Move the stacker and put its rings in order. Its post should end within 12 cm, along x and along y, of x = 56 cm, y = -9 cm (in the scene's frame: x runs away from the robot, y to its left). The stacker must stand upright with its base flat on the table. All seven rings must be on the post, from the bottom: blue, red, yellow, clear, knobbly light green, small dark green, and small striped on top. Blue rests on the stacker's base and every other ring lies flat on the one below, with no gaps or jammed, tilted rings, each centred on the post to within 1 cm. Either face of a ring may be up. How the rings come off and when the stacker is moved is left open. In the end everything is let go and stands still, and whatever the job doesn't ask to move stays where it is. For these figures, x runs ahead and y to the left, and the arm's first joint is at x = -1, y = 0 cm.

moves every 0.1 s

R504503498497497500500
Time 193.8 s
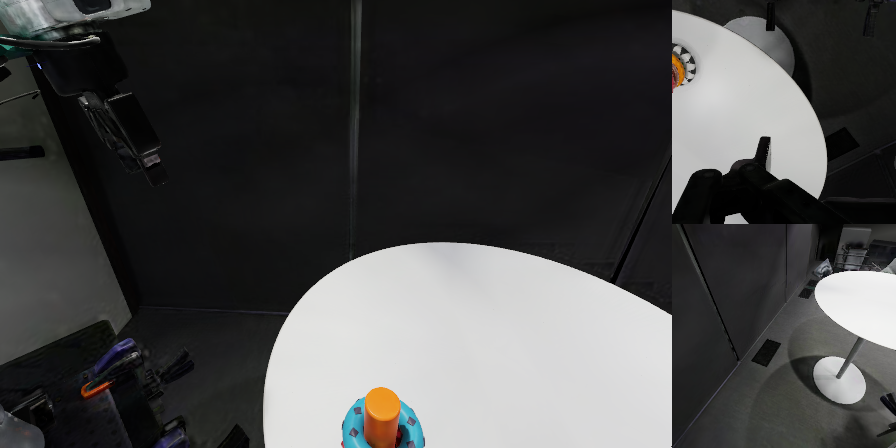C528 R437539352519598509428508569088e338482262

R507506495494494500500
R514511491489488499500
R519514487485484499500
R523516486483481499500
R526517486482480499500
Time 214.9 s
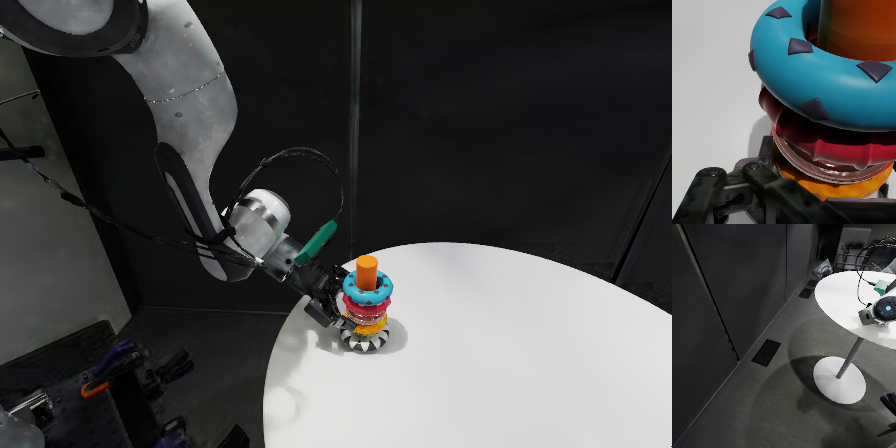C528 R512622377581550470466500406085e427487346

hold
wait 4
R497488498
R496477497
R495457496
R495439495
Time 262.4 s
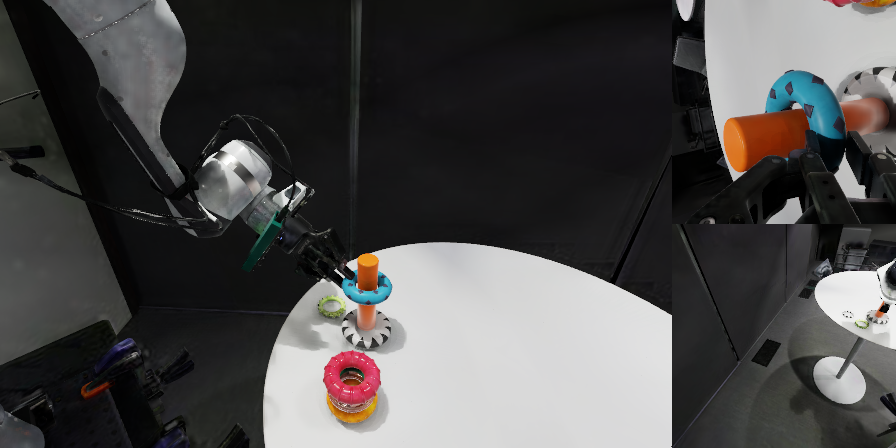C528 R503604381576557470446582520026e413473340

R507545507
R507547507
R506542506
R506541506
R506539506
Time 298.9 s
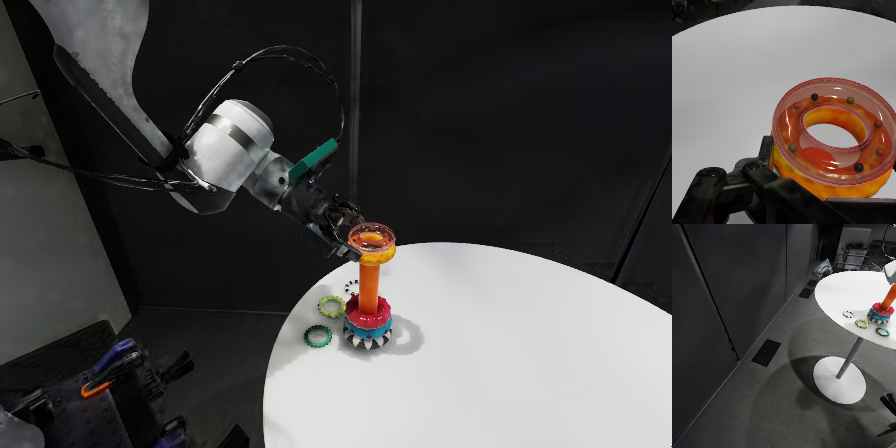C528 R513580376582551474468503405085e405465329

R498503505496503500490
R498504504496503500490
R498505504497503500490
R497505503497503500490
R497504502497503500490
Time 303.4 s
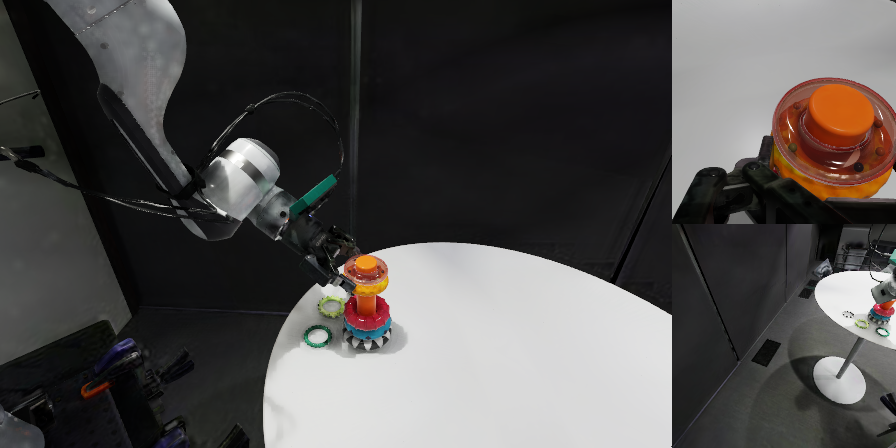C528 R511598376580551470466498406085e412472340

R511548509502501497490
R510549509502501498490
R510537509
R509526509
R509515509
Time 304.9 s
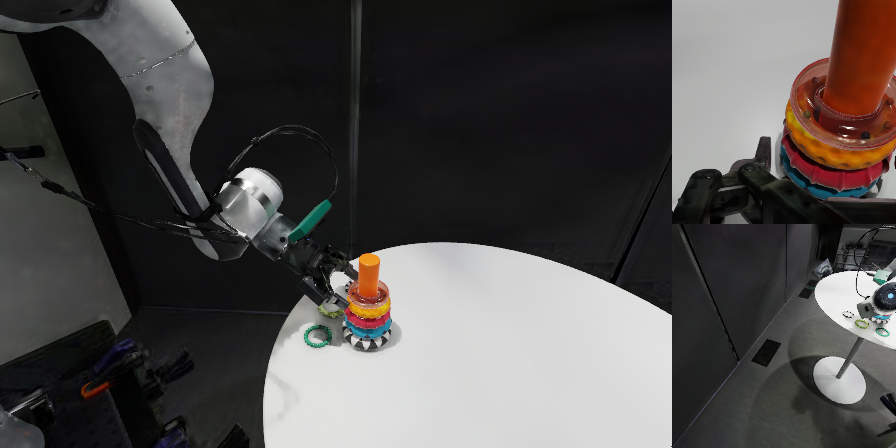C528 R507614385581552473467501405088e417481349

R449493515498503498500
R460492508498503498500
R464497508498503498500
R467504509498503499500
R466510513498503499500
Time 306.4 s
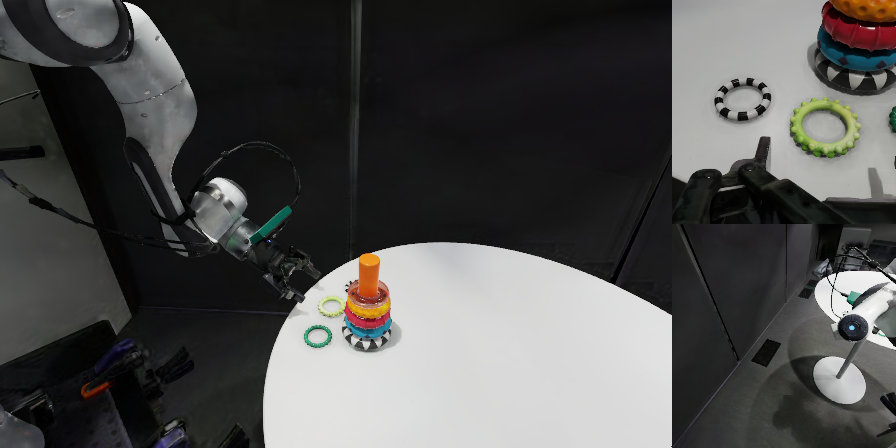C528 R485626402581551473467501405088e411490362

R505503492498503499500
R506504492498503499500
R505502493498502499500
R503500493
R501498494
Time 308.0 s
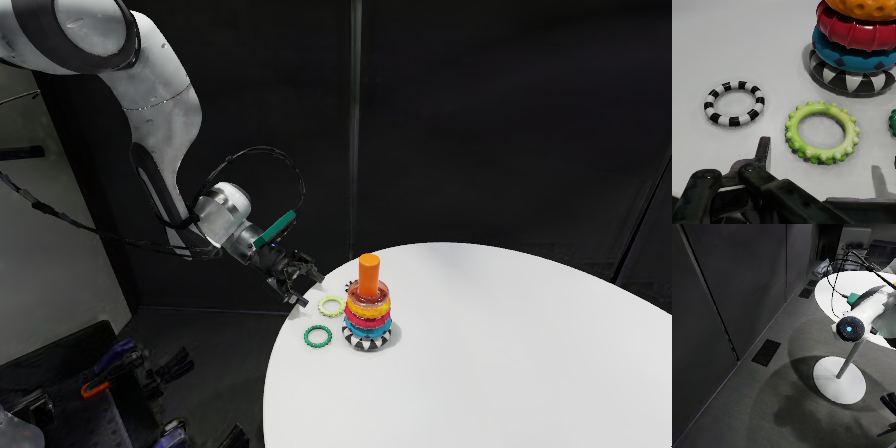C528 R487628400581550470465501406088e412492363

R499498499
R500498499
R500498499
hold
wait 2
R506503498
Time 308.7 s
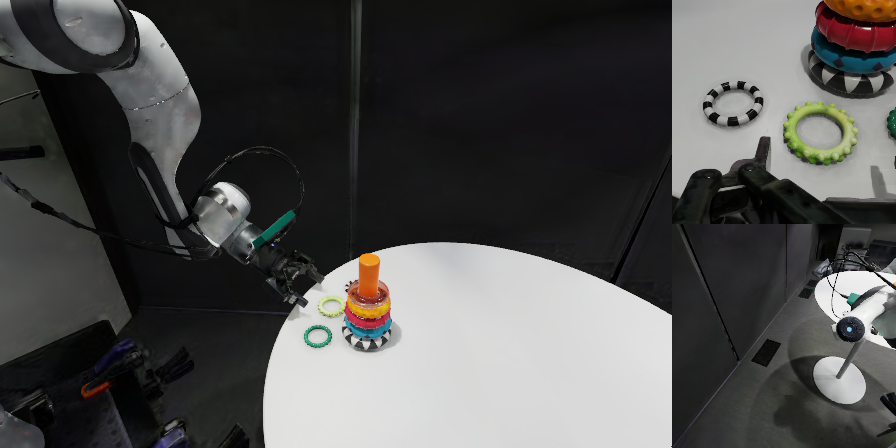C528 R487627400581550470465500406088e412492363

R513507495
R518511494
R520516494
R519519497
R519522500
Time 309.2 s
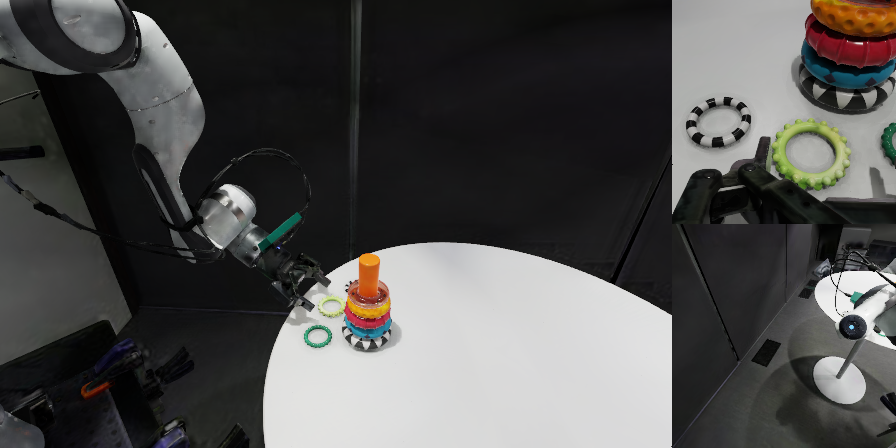C528 R491627396581548467463499407088e413492363

R520523503501498502500
R520523504502498502500
R517521507502497501500
R513519508502497501500
R510517509502497501500
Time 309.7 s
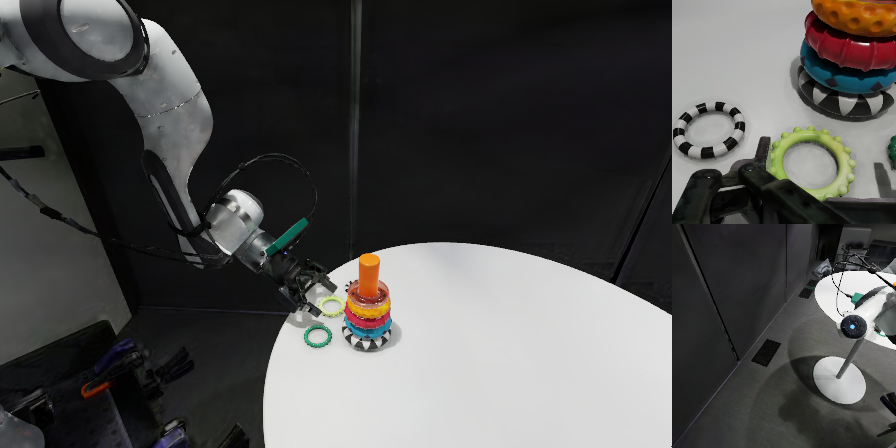C528 R495630394581548467463498407088e415495363

R508515510502497502500
R508514509503497502500
R508514509502497501500
R507513506
R505510504
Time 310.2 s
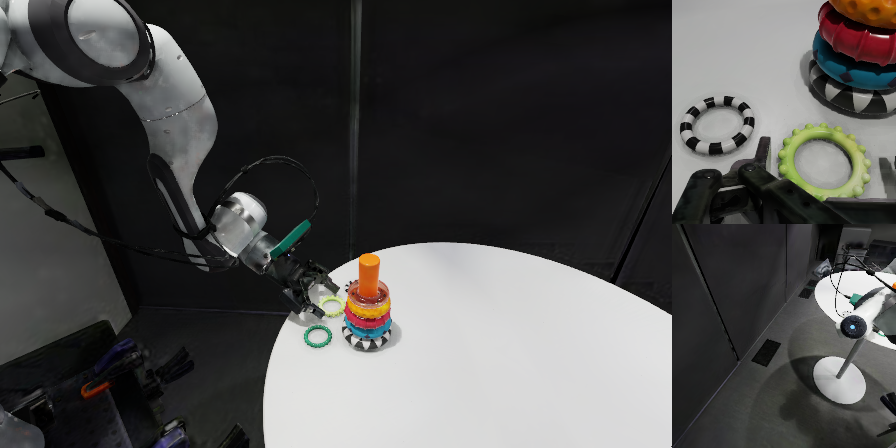C528 R497632396581549469466498406088e416496364

R502507503502500500468
R499503503502500500468
R498499502502501500470
R497498500501501500480
R497499497500501500490
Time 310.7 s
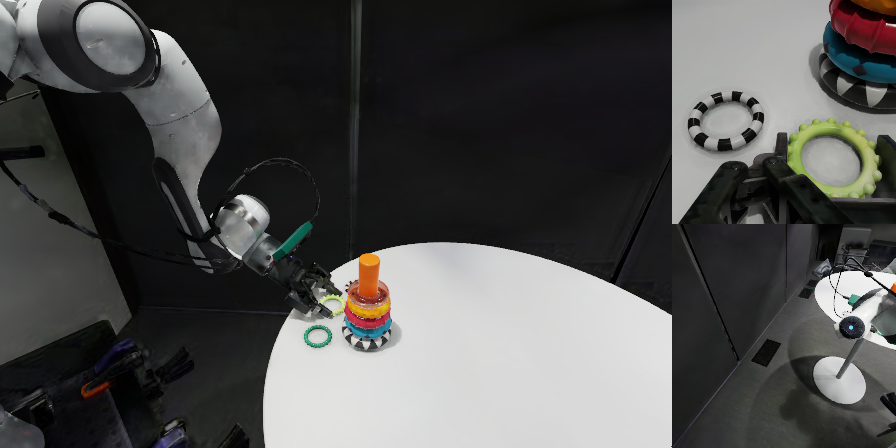C528 R497634397582550470466500406066e417497364

R497499496500501500490
R497499496500501500490
R497499496
R497499496
R497499496
R497499496
R497487496
R498476497
R499455498
R501436500
R501421500
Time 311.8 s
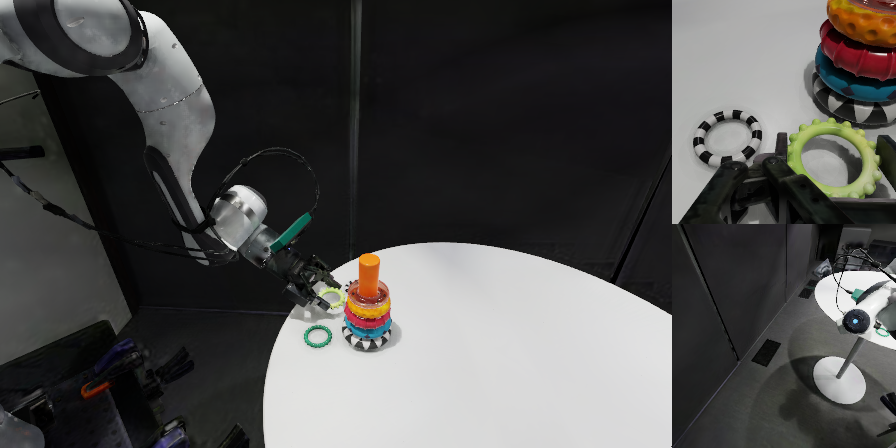C528 R497625397581550470465502406066e415491360

R499413499
R498410497
R497411496497499501490
R499414492497499501490
R502416489497499501490
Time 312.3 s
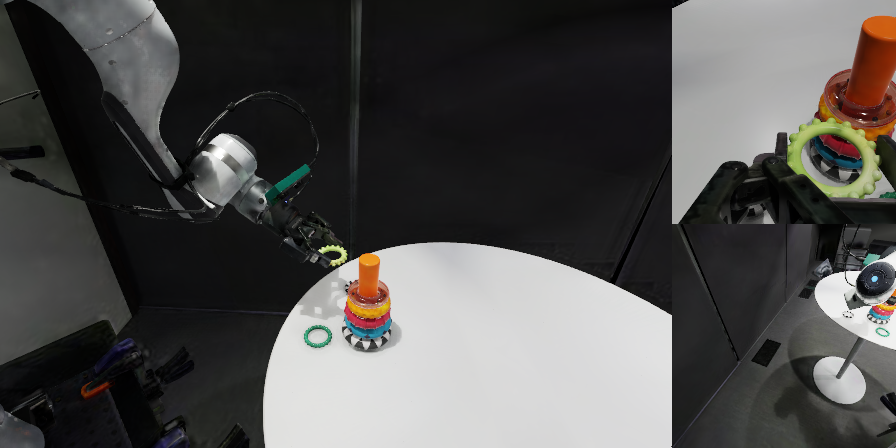C528 R498596398582550471465502406066e408475347

R513428477497500501490
R524438467497500501490
R531460461497500502490
R532477462498499502490
R529490470499497502490
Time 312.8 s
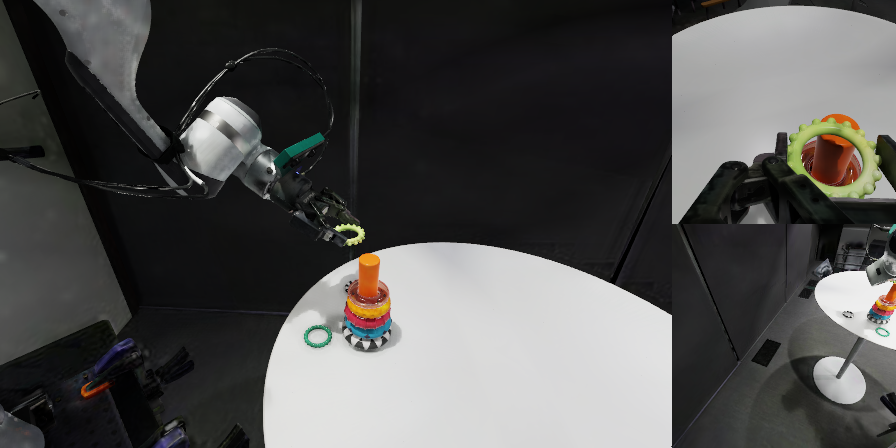C528 R507579385581549468462501407066e404466334

R521495483499496501490
R518498489499496501490
R515498494499496501490
R516498496499496501490
R515498497499496500490
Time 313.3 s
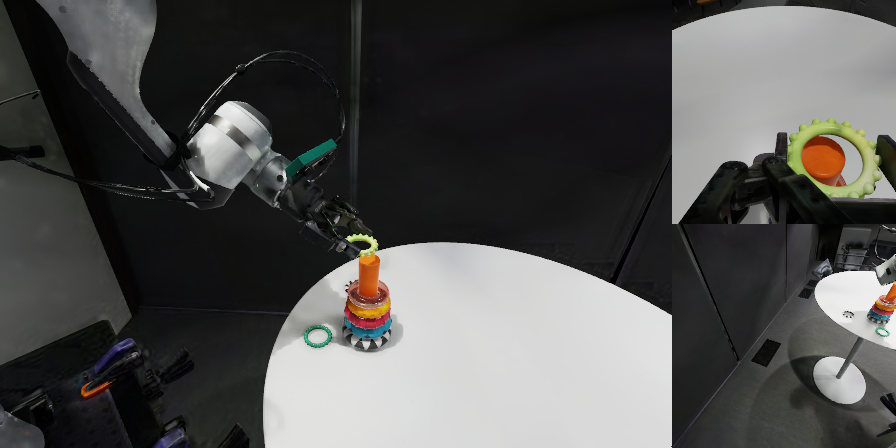C528 R512580378580550468463500407066e406466332

R514499499499496500490
R512501501500497500490
R511503503
R512505503
R513506503
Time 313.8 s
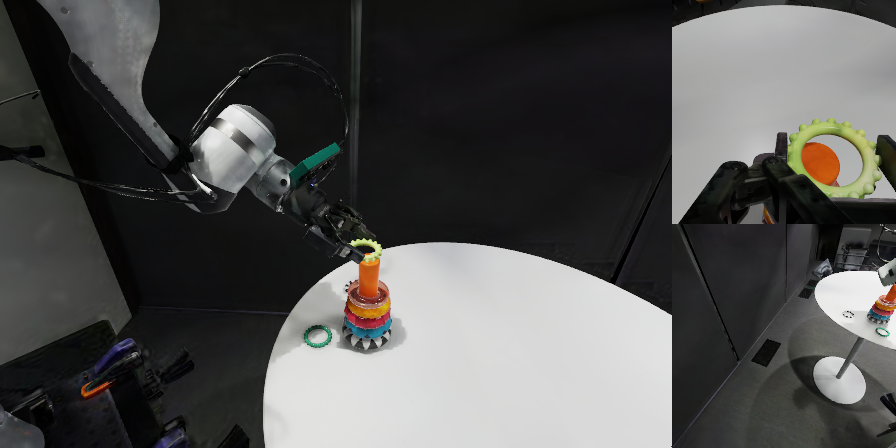C528 R513582376580550468463499407066e407466332

R512506504
R511503505
R510501507
R510499508
R510498508
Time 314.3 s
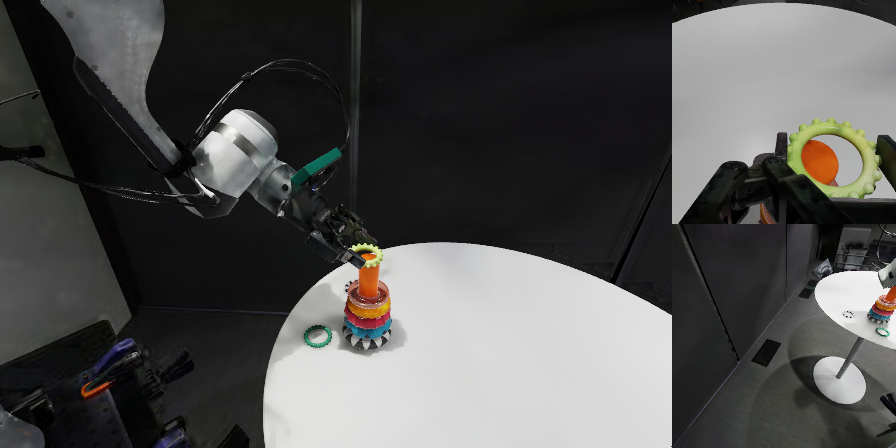C528 R513584375580550468463499407066e408467332

R510498508
R510498508
R510497507
R508498506
R505499506
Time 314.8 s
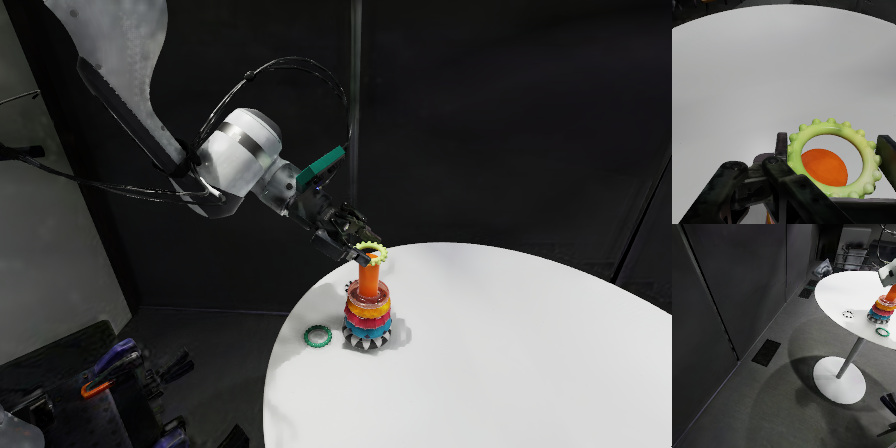C528 R516583376581550470465500406066e408467332

R502500504
R500500503
hold
hold
R499499499
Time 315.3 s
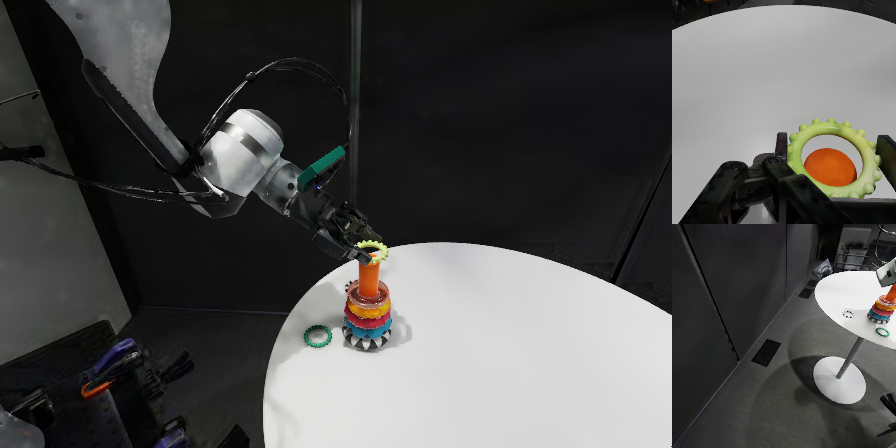C528 R516583378581550470465500406066e409468334

R499499498
R499504498
R500508498
R500515499
R500521499
R500532501
R501542502
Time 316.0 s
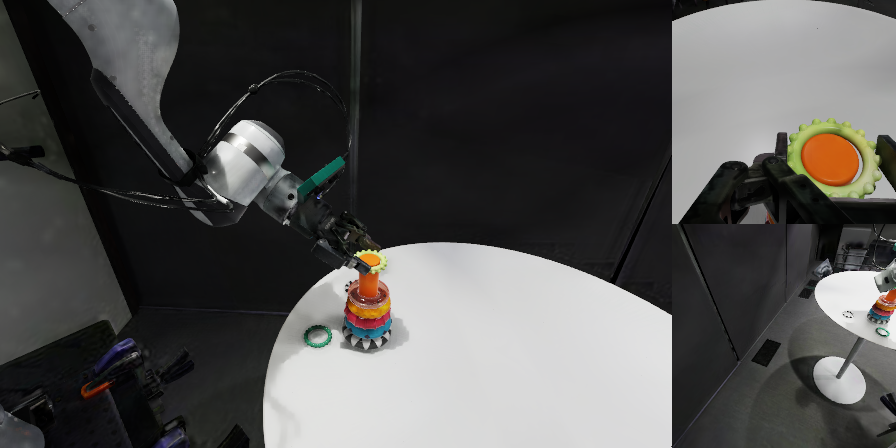C528 R516589377581550470465500406066e411470336

R502535503
R503534503
R503532504
R503523503
R502514503
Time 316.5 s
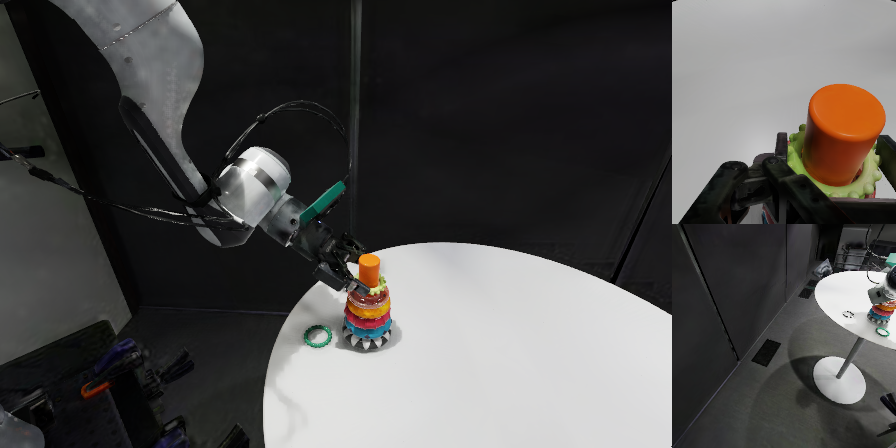C528 R516601377581550469465499406066e415475342

R502507503
R501502503
R501500502501500500518
R500501501501500500518
R500501501501500500518
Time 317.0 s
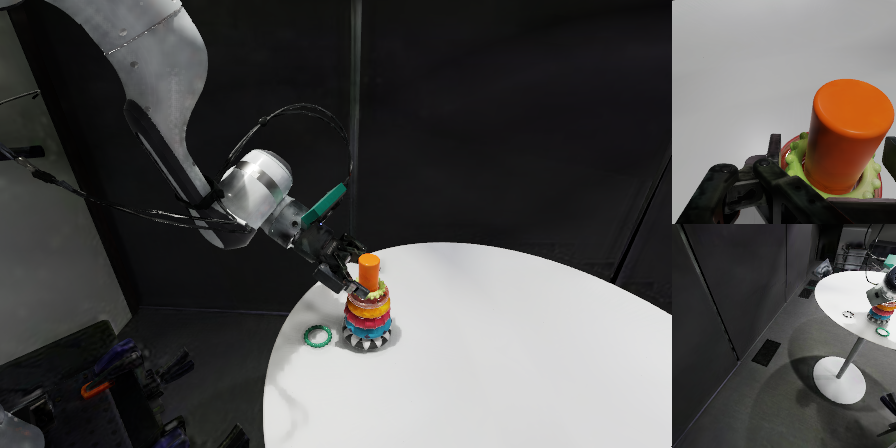C528 R517602377581550469465500406079e416476343

R499501500500500500509
R490499504
R480497507
R467496511
R457494512
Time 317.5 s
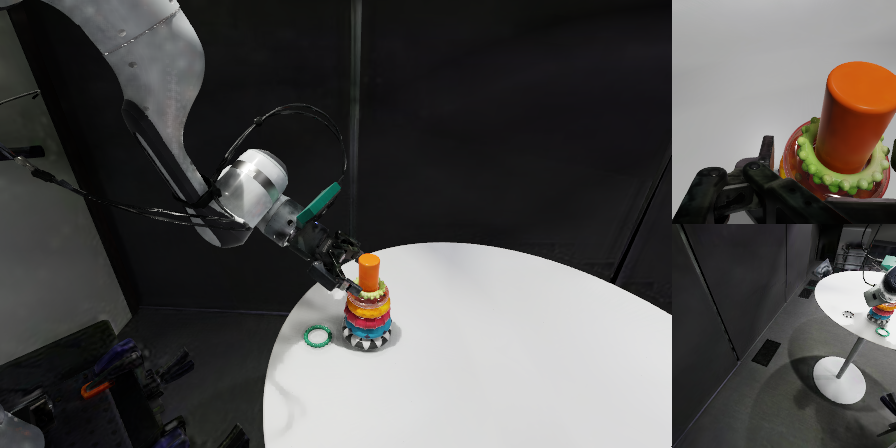C528 R513603381582550472467500406084e415476344

R449496507
R446497501
R447504494499503499495
R450511488499503499495
R455514485498503500500
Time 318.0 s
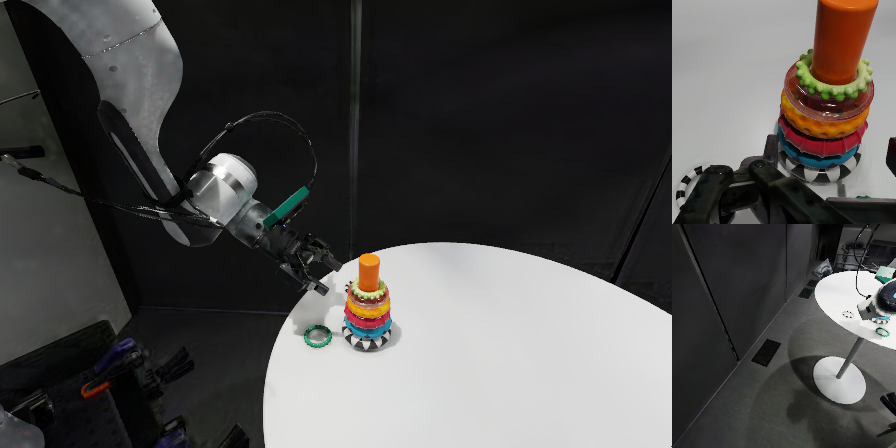C528 R496607386582551473468501405079e410476347

R457518484498504499500
R459521485498504499500
R460523486498504499500
R464525486498503499500
R470524486497503498500
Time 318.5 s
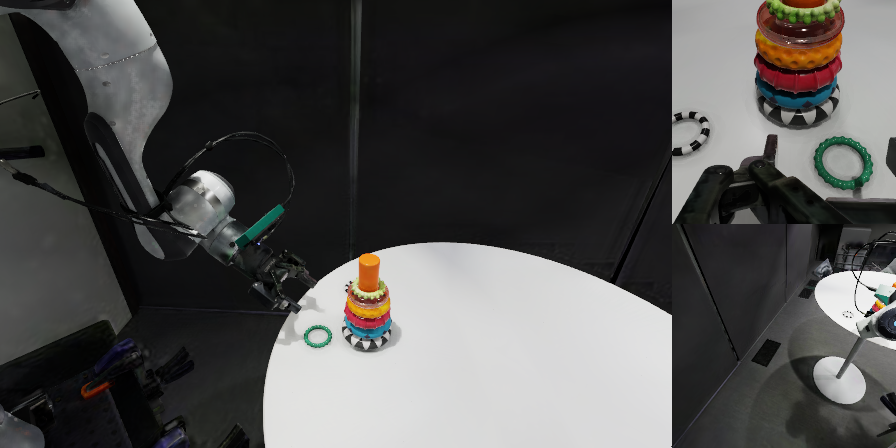C528 R483617383581552473468501405079e408478350

R477520486497503498500
R482516488497503498500
R486512489498503498500
R492508490498503498500
R498504491498502498500
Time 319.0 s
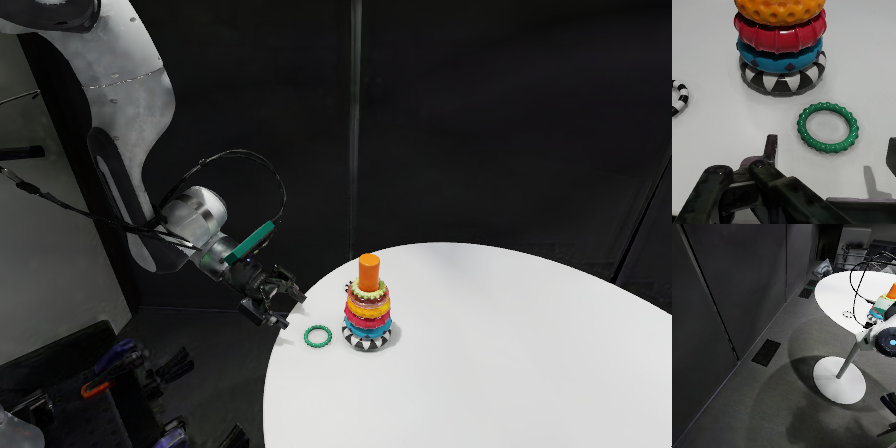C528 R478625381581552472467501406079e409481355

R502502491498502498500
R504502492498502497500
R507502492498501497500
R508503493498501497500
R508502494498501498500
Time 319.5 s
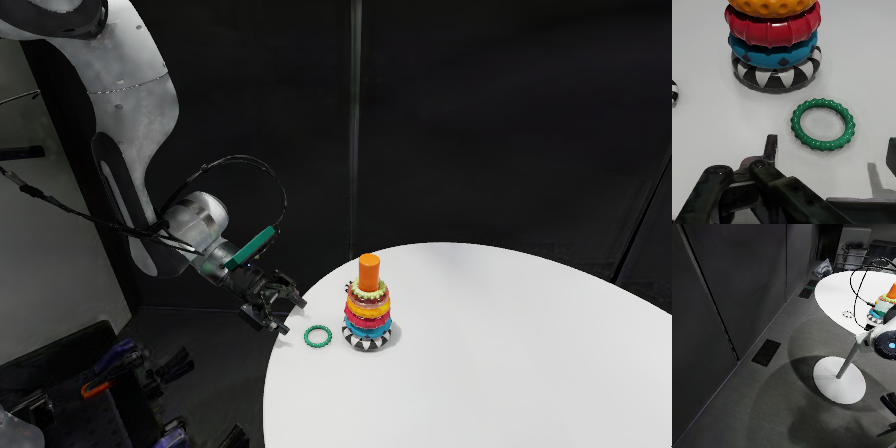C528 R478627379581552471466500406079e410483356

R506500495
R505498496
R504497496
R503497496
R503497496
R503497496
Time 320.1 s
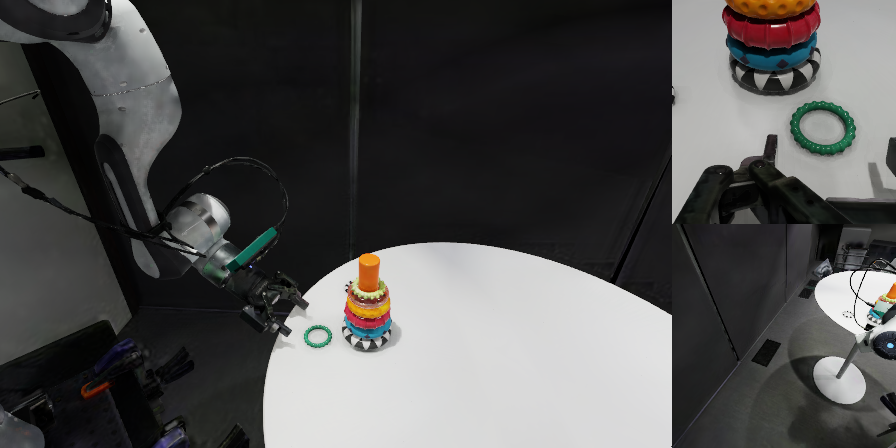C528 R479627378581551470466500406079e410484356

R502498497
hold
hold
hold
hold
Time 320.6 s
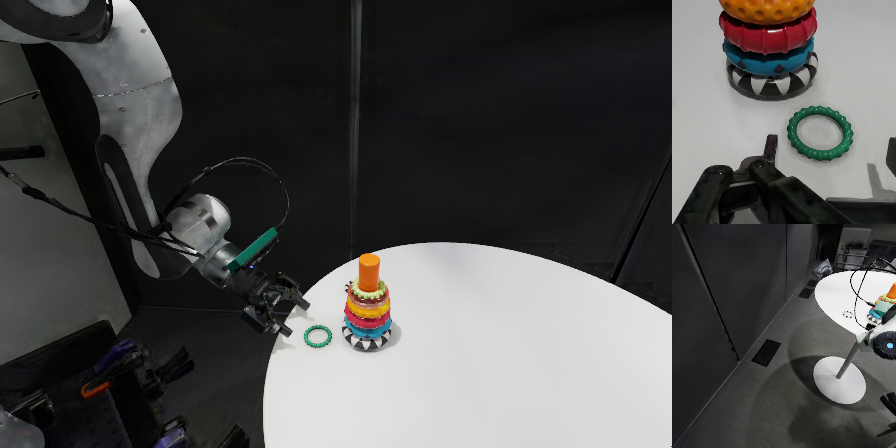C528 R480627378581550470465500406079e410484356

hold
hold
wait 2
R506504497
R513508495
R518512493
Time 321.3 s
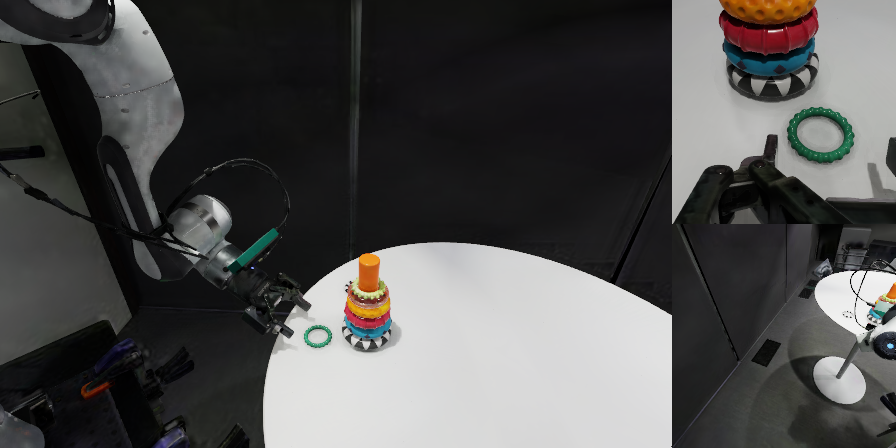C528 R481628377581550470466499406079e411484356

R520514493
R519514494
R517514495
R514513497
R513513497
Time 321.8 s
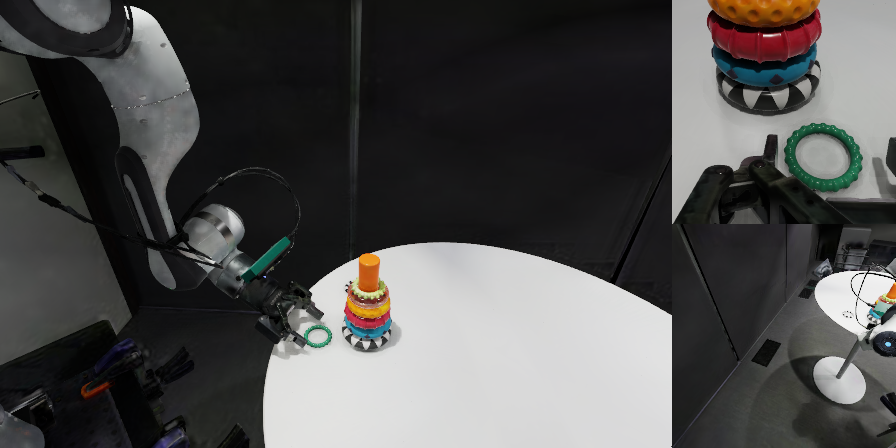C528 R488631374582548469466498406079e415488357

R509511499503500501500
R505509500503500501500
R502507501503501501500
R500505502503501502500
R500504502504501502500
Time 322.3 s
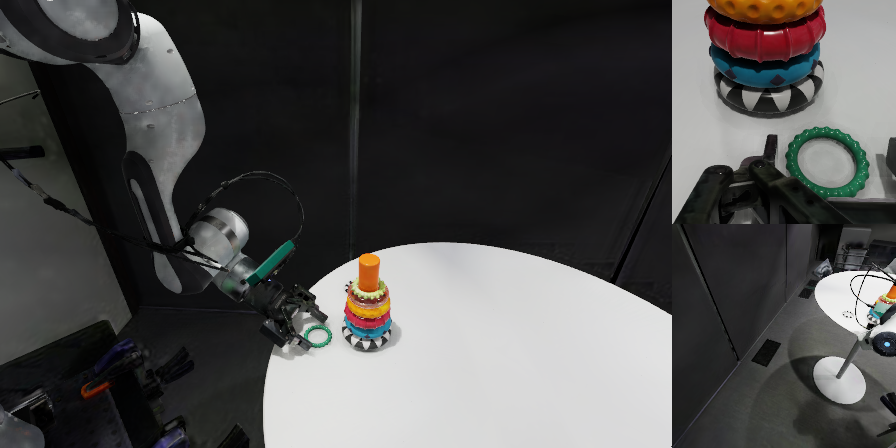C528 R490632374582548469466497406079e417489358

R500504502503501502500
R500503500
hold
R499501501501500500473
R498500501501500499473
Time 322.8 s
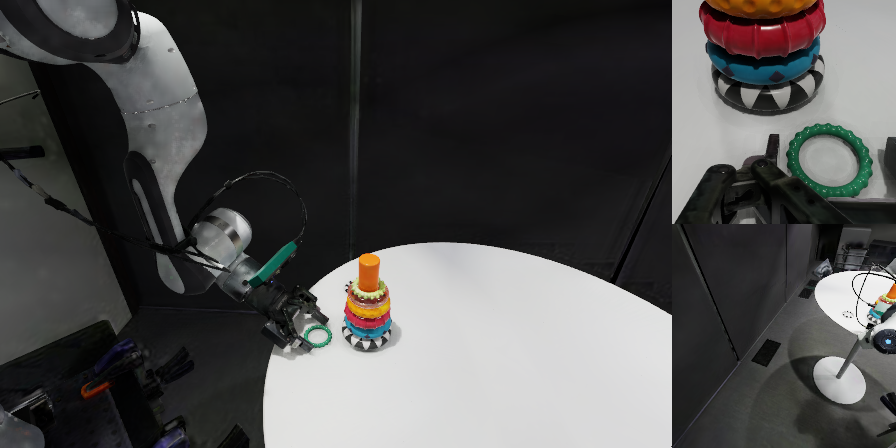C528 R490633374581550469465499406072e417489358

R499499502500499499475
R499499501500499499486
R499500500500499500493
R500500499500500500493
R500500498500500500493
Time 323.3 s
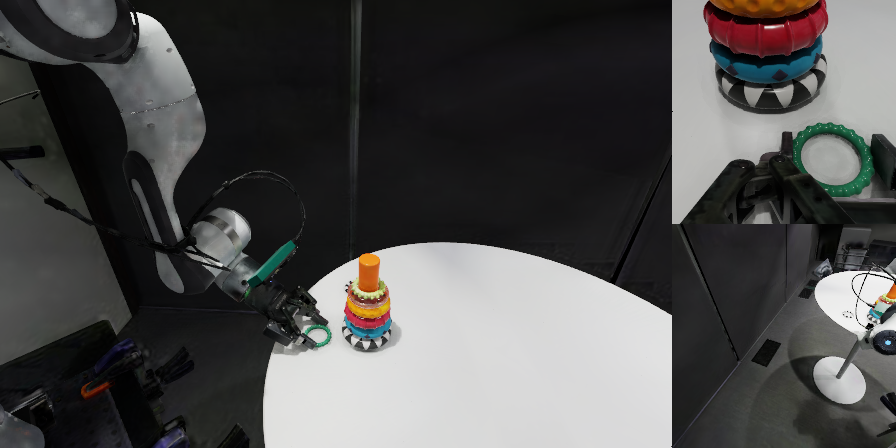C528 R490633375581550470465500406059e416489358

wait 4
R499488499
R499477499
R499456499
R499437499
R498422498
R495414495
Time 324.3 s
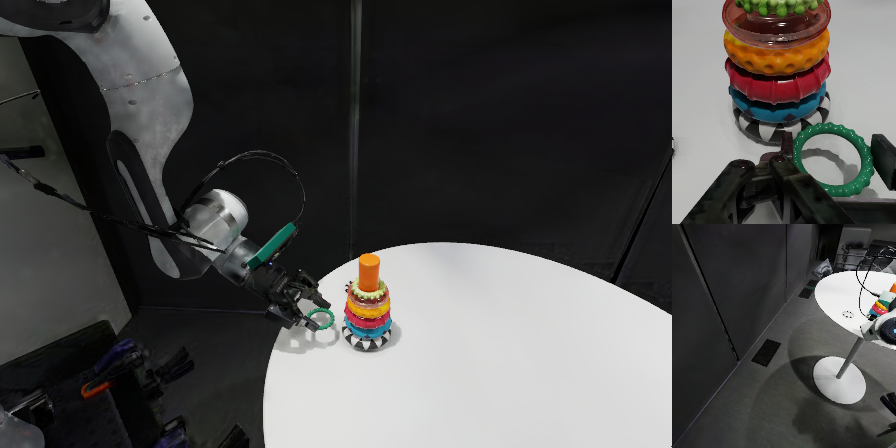C528 R491620376582549472466502406059e412481351

R493411493
R492412491498501502490
R495414490498501502490
R498416490498501502490
R515426490497501502490
